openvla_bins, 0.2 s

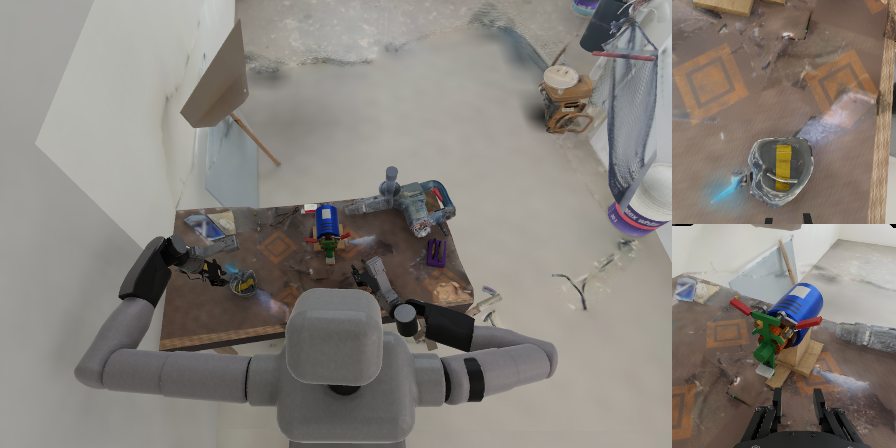R 76 137 1202, -46 -49 75, 86 -44 24, 30. L -378 180 1247, 32 40 86, 33 80 -50, 28. Camera 1292, -3 -52 -85

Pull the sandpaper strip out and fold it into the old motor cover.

128 128 128 128 128 128 110 111 126 118 128 128 128 99
